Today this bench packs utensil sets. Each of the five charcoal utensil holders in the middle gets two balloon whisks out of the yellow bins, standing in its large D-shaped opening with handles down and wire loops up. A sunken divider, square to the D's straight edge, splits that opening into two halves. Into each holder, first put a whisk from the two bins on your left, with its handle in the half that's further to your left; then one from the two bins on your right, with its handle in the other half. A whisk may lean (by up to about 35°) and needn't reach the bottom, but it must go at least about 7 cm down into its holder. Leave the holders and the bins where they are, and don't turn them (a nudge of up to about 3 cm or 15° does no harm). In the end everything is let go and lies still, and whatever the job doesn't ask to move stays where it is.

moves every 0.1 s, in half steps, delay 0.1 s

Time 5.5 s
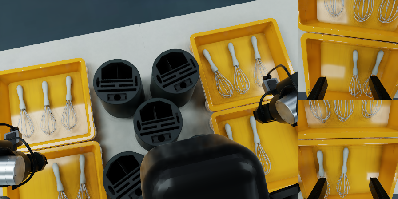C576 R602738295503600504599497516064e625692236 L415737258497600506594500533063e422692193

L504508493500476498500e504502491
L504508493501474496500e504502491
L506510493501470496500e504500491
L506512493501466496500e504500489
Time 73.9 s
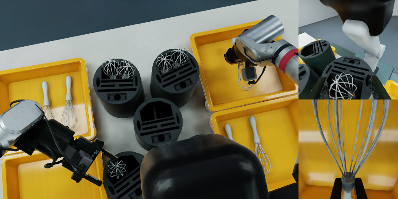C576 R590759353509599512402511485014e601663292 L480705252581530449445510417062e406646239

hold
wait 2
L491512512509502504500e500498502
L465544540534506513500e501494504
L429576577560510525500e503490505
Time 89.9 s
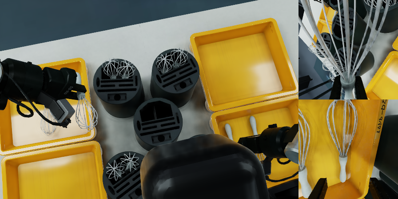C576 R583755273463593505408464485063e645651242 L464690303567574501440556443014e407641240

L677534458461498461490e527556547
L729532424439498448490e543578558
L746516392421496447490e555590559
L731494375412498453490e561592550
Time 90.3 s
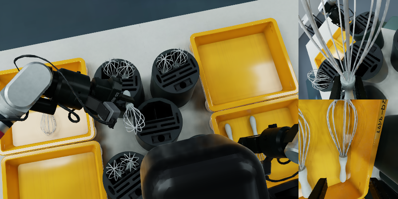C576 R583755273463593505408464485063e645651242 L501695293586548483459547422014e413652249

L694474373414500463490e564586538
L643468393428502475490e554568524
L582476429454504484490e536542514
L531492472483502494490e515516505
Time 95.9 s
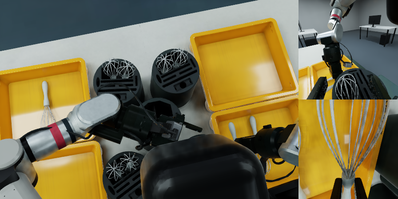C576 R581758272463593504408464485014e644657241 L539700270594509466466502406062e427673255

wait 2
L483508511510500502500e494492499
L439528538534502513500e476468499
L378550574561506529500e457436493
L321552603581510542500e444412484
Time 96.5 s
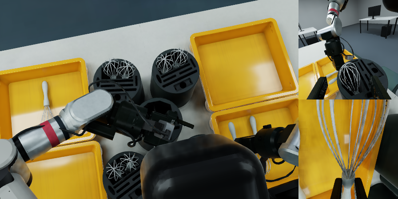C576 R581758273463593504408464485014e644657241 L526705277591526468462522410062e423666254

L275538616585514553500e439398471
L250510611577514559500e443398459
L254482591563510558500e453408453
L293470563545508548500e464430456
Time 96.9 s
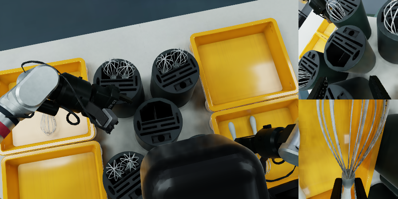C576 R581758273463593504408464485014e644657241 L476709298567573488438546437062e412649248

L370474534524504530500e481458472
L451488510508500512500e494484489
L490498500
hold
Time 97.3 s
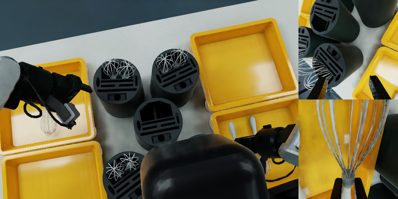C576 R581758273463593504408464485014e644657241 L460706303557582496431544443062e409641244

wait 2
L491520506503502505500e503506505
L462566527509502514500e509518514
L425624544516506530500e519532528
L388664546519514545500e527544538
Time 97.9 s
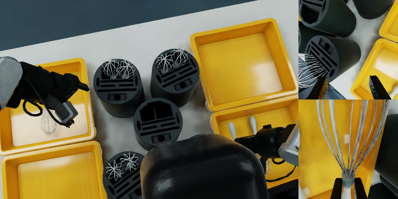C576 R581758273463593504408464485014e644657241 L451719309546589501424540448062e411645247

L363674539519524555500e534552542
L350660524515532563500e537552538
L356626515512538560500e536548532
L383586510508538549500e530538525
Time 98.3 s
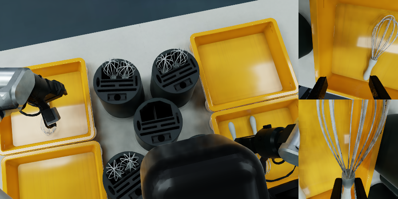C576 R581758273463593504408464485014e644657241 L420750316506599509404508472062e417653253

L429548506504524531500e519524514
L475518501499510512500e509510506
L498506500
L500504498
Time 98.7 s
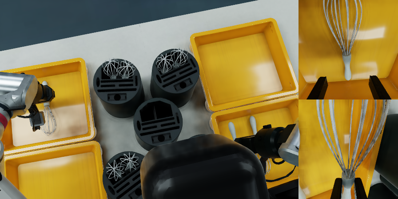C576 R581758273463593504408464485014e644657241 L411756317493599510402495483062e420657256

L503504496
L503502496
L502502498
hold
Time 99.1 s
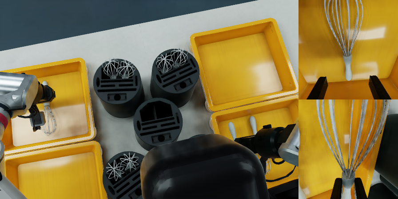C576 R581758273463593504408464485014e644656241 L412756317493599510402495483062e420657256

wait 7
R502498500e500500498
R503494496494510501490e501498494
R504490491485520501490e502498488
R507482485479528504490e504498480
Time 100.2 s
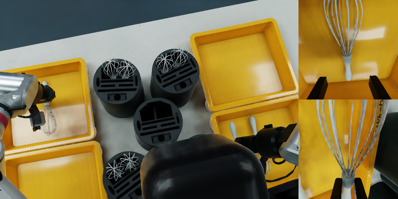C576 R581757272463593502407463494014e645656239 L411756317493599510402495483062e420657256

R508474483472536504490e503494474
R508468479468540506490e504492472
R505456477465542509490e505488468
R503446474461544510490e504486464
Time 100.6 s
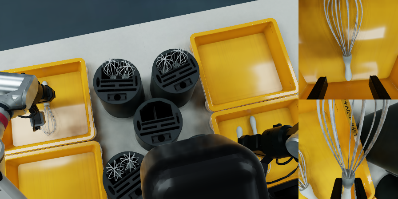C576 R582751268458591494411461524014e645655235 L411756317493599510402495483062e420657256

R499438475461544512490e504484464
R497430477462542515490e504478464
R497422477462538515490e502476464
R496416481464534515490e500474463
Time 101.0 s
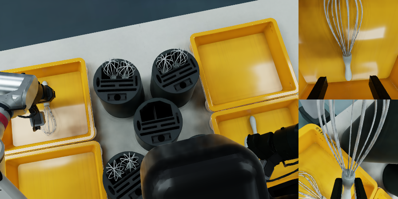C576 R581735262444581482432467565014e646650226 L411756317493599510402495483062e420657256

R493416484468530516490e499474465
R495418485472526517490e498474469
R497426487476520515490e498474473
R498438491481516510490e498478479
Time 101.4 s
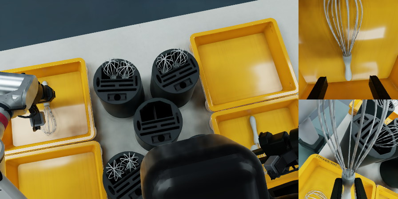C576 R580718259431569478450476583014e646645220 L411756317493599510402495483062e420657256

R497452493486510507490e497484485
R499472496493504505490e498490491
R500490498e499496496
hold
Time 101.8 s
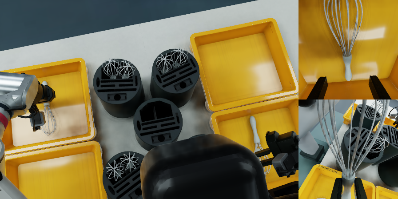C576 R580711259428565478455480587014e645643217 L411756317493599510402495483062e420657256

hold
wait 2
R483488503494510509490e498512491
R445460511481530531490e492544472
R408426519468544555490e481578455
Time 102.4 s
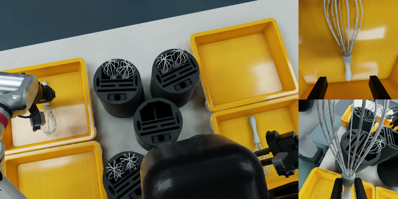C576 R575707260420556482466482592014e644648214 L411756317493599510402495483062e420657256

R398398528460546571490e471600453
R416394529463534570490e465596464
R449426520478518548490e473566482
R480470508492506521490e489528494
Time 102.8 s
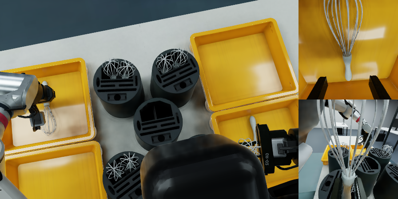C576 R559689265401516495495497600014e640662208 L411756317493599510402495483062e420657256

R496494501
hold
hold
hold
R496512501 L498506500500498500478
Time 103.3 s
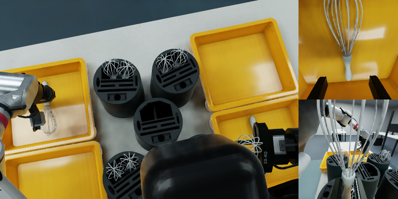C576 R558687265401510496496499600014e638665207 L411756317493599510402495483062e421658256

R493522503 L498512500500498500478
R495526505 L500516500500500500488
R497528504 L502516500
R497528504 L502514502
